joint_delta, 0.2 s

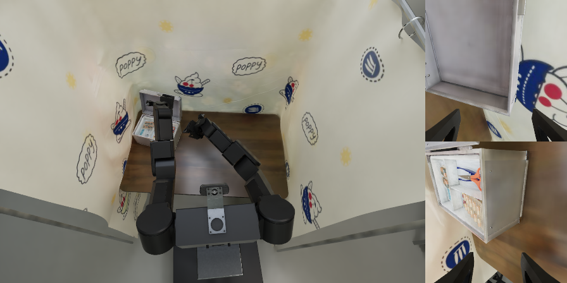R joints -53 -4 44 -58 -91 -47 51, 561 122 173, 17 70 -70, -23 -66 -71, 44. L joints 58 -2 -2 62 63 65 -42, 699 199 282, 72 -24 -65, 61 -21 76, 70. Camera -112 20 1296, 48 -3 -88, -7 -100 0

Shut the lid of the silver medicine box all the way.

R500500500500500500500501 L565518509346505457538501
